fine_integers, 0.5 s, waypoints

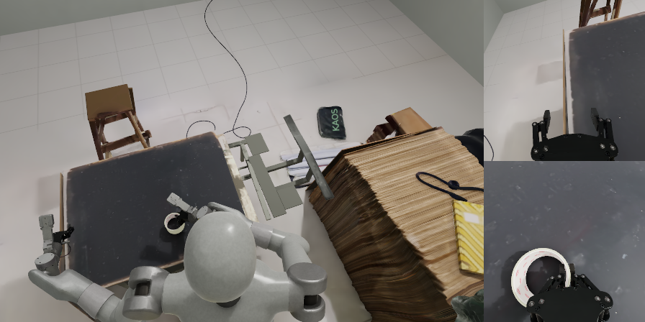R 373 244 36, 31 64 -71, 90 -43 0, 8. L 288 733 86, 72 38 -58, 32 -93 -20, 70. Camera -98 -23 1304, 52 -2 -86, -1 -100 2
37328,24397,3588,-21848,-13731,-9061,776,28801,73343,8607,-25152,-2986,-12277,6951

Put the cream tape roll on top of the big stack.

39287,19575,17215,-21852,-13730,-9120,0,28800,73334,8621,-25151,-2975,-12278,7056
